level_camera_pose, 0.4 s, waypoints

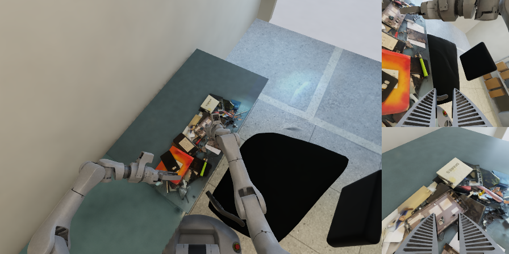R 103 1211 704, -10 76 64, 99 0 15, 42. L -84 1094 353, 83 55 10, 51 -67 -54, 31. Camera 1279, -1 87 50, 100 1 0
R526803426490576564599500515042 L479773338583555510551433446031

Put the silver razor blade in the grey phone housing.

R540809427509561579598511481043 L479773338583555510551433446032
